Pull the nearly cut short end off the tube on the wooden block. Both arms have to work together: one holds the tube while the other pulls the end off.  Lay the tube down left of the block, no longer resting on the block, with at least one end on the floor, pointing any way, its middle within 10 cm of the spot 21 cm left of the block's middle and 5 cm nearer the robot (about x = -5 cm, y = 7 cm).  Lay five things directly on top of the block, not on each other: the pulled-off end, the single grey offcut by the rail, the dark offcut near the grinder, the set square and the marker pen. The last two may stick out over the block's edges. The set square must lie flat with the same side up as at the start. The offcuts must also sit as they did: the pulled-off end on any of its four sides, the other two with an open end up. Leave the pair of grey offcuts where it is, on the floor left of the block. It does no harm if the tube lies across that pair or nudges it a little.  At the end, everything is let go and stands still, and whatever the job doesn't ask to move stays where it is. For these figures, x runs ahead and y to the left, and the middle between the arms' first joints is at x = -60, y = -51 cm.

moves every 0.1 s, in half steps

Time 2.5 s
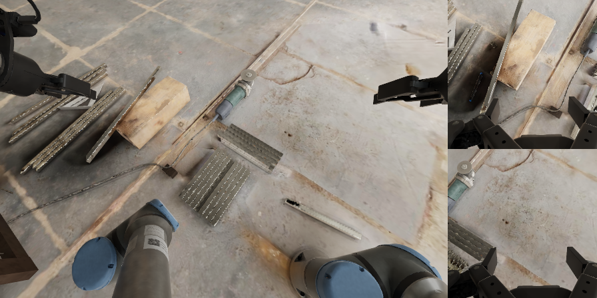C563 R586580320503587549600501491087 L402585333504589545600499492088

R478508511498504500500 L494516516496502501500
R458516522494510501500 L489532529492506500500
R416530543490518500495 L478564561484510502490
R394538554486524501495 L471584577478514503490
R370544566486526501492 L465600595474516504483
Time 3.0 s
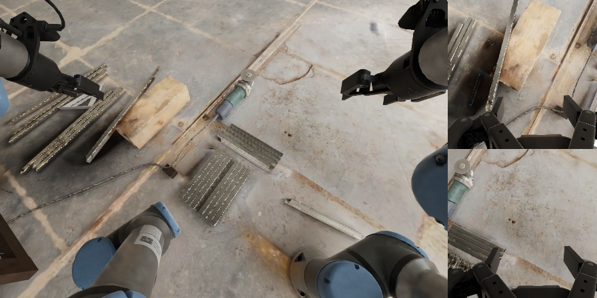C563 R571585327508590542598501480082 L398596344505593535599500486077

R370546566484528504500 L463602595474516504492
R366548567484528504493 L462602600475516506485
R366548567485528506500 L462602600475516506493
R366548567485528506493 L462602600475516506486
R366546567485528508500 L462604598475516506492
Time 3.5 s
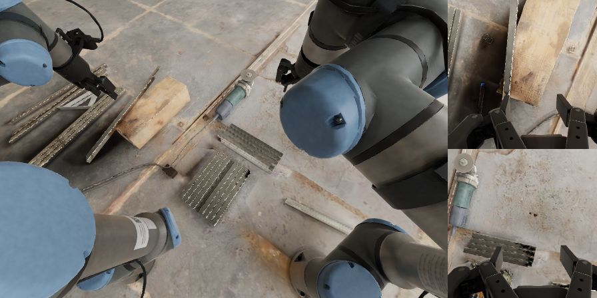C563 R542596343512595529591501459073 L389619366505599515597500474059

R366546567485528508493 L465602595475516508486
R364548567485528508500 L466596590477516508493
R366548567485528508493 L473572568483512506491
R364548567485528508500 L479552550487510505500
R366548567486528510494 L491526523493504504500
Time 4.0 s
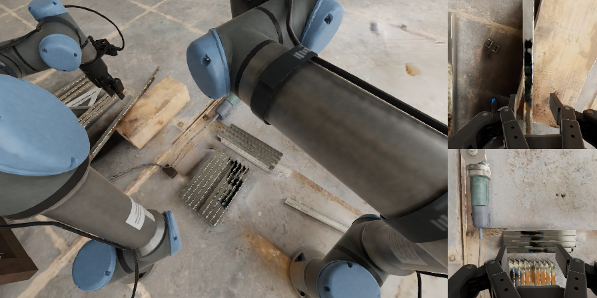C563 R512607358511598515580501439064 L383636382500600501594500465046

R363548566488528509500 L498512511
R365550565488528511493
R363548566488528511500
R366550567488528511493
R364548567488528511500
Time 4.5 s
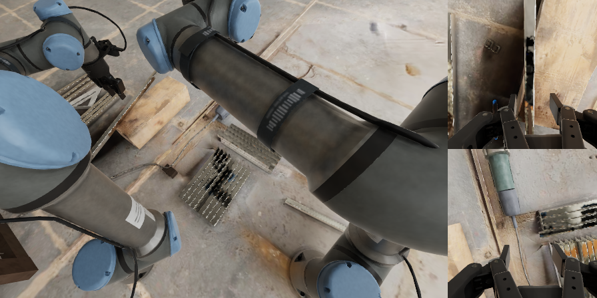C563 R481617373505600504564500423056 L383637383500600500594500465046

R364550567489528513493
R364550567489528515500
R363550566491528514493
R363550566491528513500
R367548565493528512494
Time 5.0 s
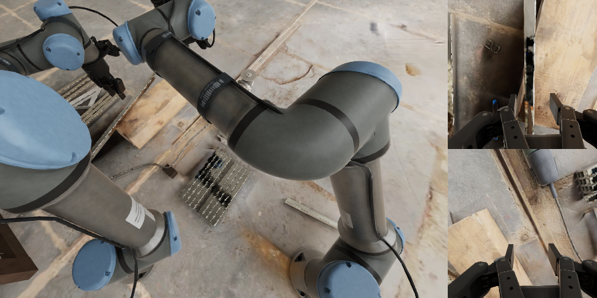C563 R451628388494600497546500411047 L383637383500600500594500465046

R373548563493526512500
R402536546495520512495
R428530534496514507500
R466516514499506502500
R483508506
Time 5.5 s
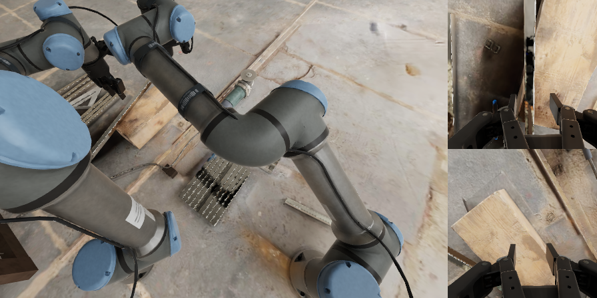C563 R434634397487599495534500406042 L383637383500600500594500465046

hold
hold
R498496500
R498496500
hold
hold
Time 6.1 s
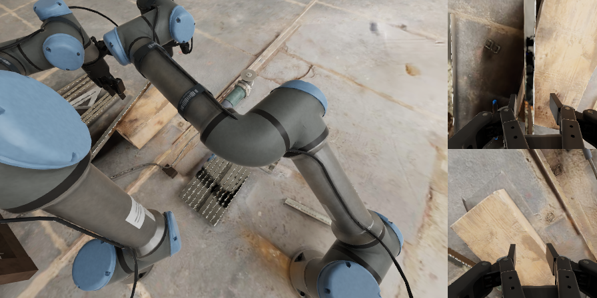C563 R433634397487599495534500406042 L383637383500600500594500465046

hold
L499528502
L499556504500502500500
L499590504
L499602502
L498584500
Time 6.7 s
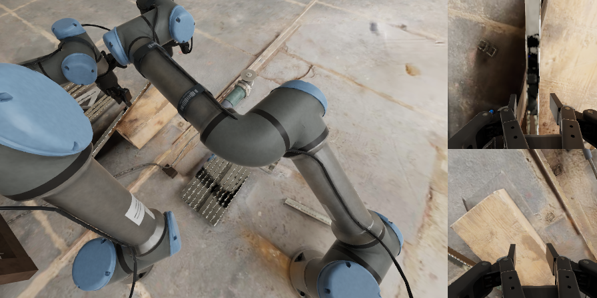C563 R433634397487599495534500406042 L383652384499600500593500464046

L498558500
L498524500
L500512500
L500502500500500498460
L500502500500500498460
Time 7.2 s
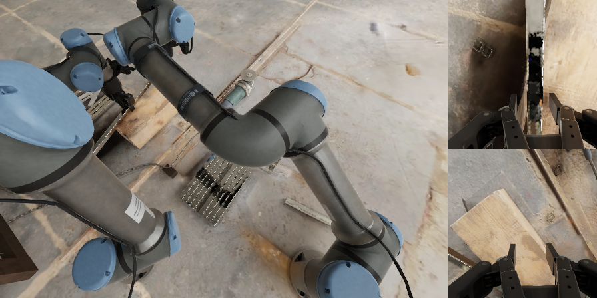C563 R433634397487599495534500406042 L383657384500600500593500464036

L500502500500500498460
L498500500500500500471
L498500500500500500480
L498500500500500500480
L498500500500500500480
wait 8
L500474498500502500490
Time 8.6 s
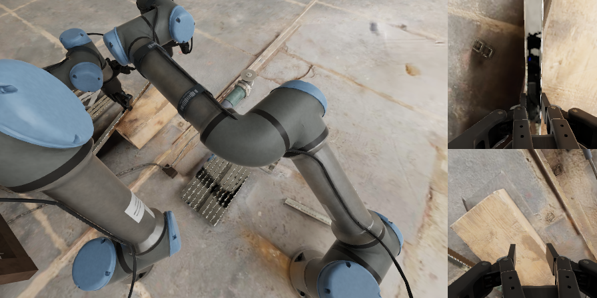C563 R433634397487599495534500406042 L383657384500600500593500464020

L497448497500504500490
L480442486500532500490
L463458476502558500490
L450482465502578500490
L450492463502580500490
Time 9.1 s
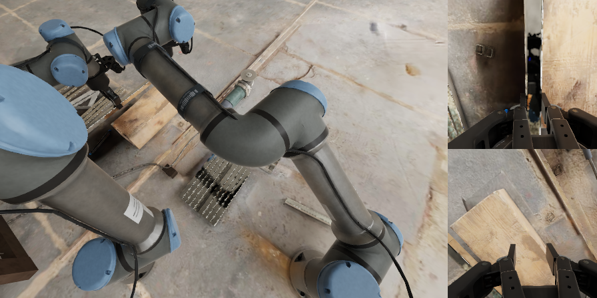C563 R433634397487599495534500406042 L376649379501600500575499434020

L450498465500578502490
L451496467500576502490
L463498474500558502490
L473498480500544500490
L487498491500520500490
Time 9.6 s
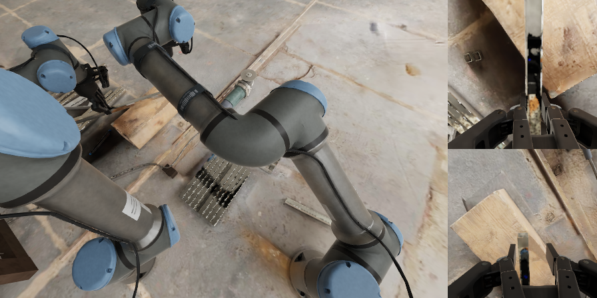C563 R433634397487599495534500406042 L367649373500600500536500407020

L495496495500508500490
hold
hold
hold
hold
hold
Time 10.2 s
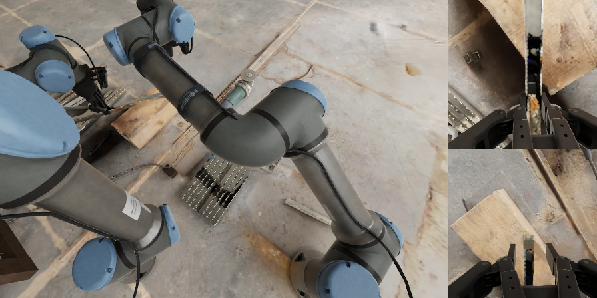C563 R433634397487599495534500406042 L367648373500600500534500406020

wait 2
R496520499
R491542496
R486564495
R488566495
R491550498
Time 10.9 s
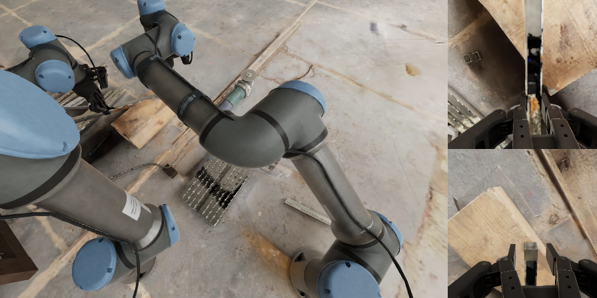C563 R431646396488599495535500406042 L367648373500600500534500406020

R496532499
R498508500
R500506500
R500500500500500500460
R500498500500500502460
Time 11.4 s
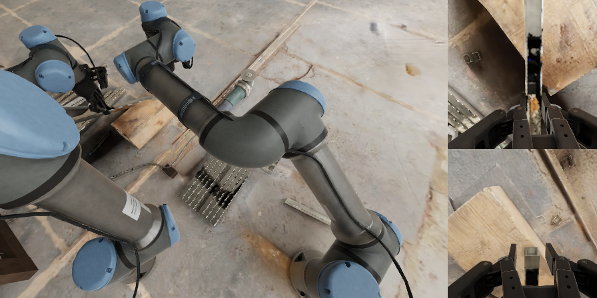C563 R431648396487599495535500406031 L367648373500600500534500406020

R500498500500500500460
R500500500500500500477
R500494500500500500480
R500500500500500500480
R500500500500500500480
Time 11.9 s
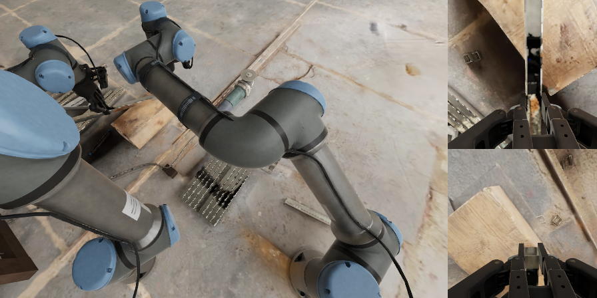C563 R431649396487599495535500406019 L367648373500600500534500406020

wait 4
R507500502
R514500505
R520498507
R525494510
R523494509
R520496507
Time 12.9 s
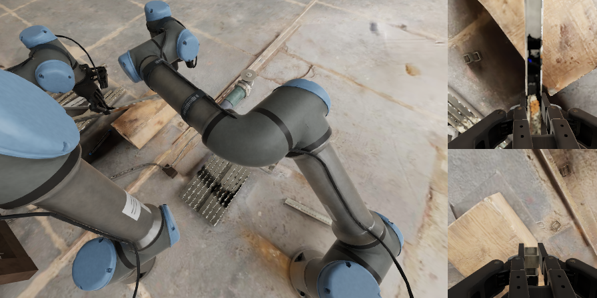C563 R435649397488599495535500406019 L367648373500600500534500406020

R514496505
R509496504
R503494503
R502494501
R502496501
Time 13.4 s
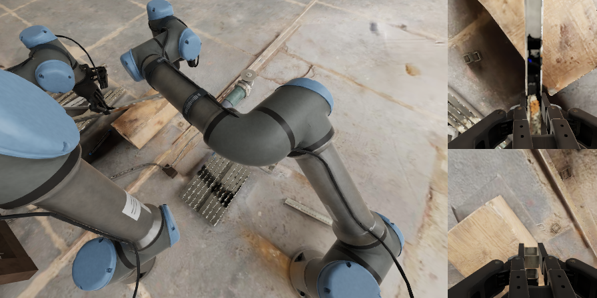C563 R436649398488599495535500406019 L367648373500600500534500406020

hold
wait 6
L488500509500488500490
L476500518500476500490
L453502534500450500490
L440504543500436500490
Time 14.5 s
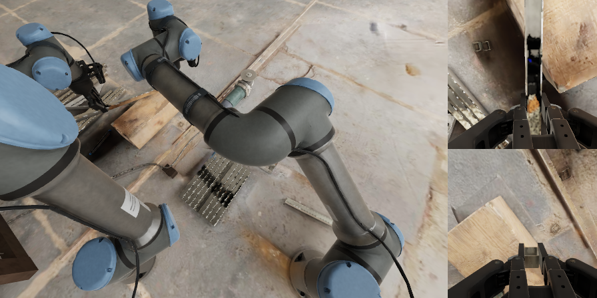C563 R436648398487599495535500406019 L362648377500600500552500414020

L426504551500422500490
L426502553500422498490
R483500498500514500490 L431532547500426498490
R468502495500526500490 L439564545500434498490
R436504491500550500490 L463616527500460500490
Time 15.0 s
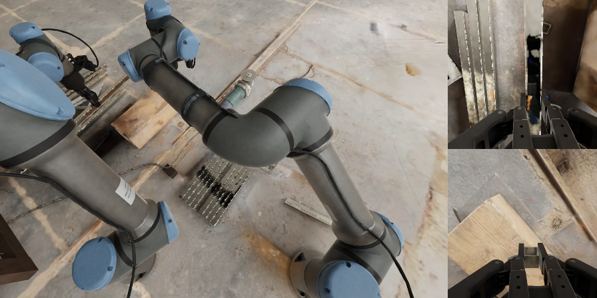C563 R433648398487599497524500403019 L347655388500600500589500455020

R419512487500562500490 L482640512500482500490
R427530487500556500490 L501638498
R448548490500538500490 L502614500
R478552495500516500490 L502572500
R489542496500508500490 L501548498
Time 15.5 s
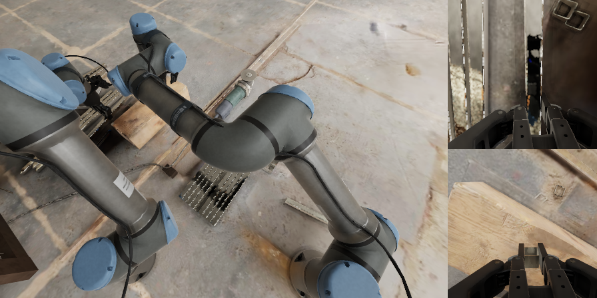C563 R421654396486599501493500400019 L345679388500600500591500459020

R500524498 L501520498
R498508499 L502512500
L502504500
L502504500
hold
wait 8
